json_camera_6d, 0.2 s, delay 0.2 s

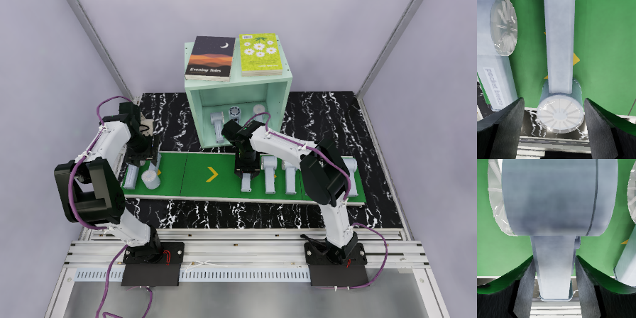R 31 63 878, 2 40 91, 100 3 -3, 37. L -345 18 860, -5 31 95, 100 2 4, 58. Camera 853, -1 -51 -86
{"right": {"position": [0.031, 0.063, 0.878], "rotation": [0.043, -0.914, 0.403, 0.999, 0.032, -0.033], "gripper": 0.037}, "left": {"position": [-0.345, 0.018, 0.860], "rotation": [0.007, -0.950, 0.311, 0.999, 0.022, 0.043], "gripper": 0.058}}

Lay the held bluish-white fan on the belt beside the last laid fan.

{"right": {"position": [0.038, 0.058, 0.879], "rotation": [0.040, -0.925, 0.378, 0.999, 0.024, -0.048], "gripper": 0.000}, "left": {"position": [-0.347, 0.008, 0.865], "rotation": [-0.034, -0.958, 0.286, 0.999, -0.033, 0.008], "gripper": 0.058}}
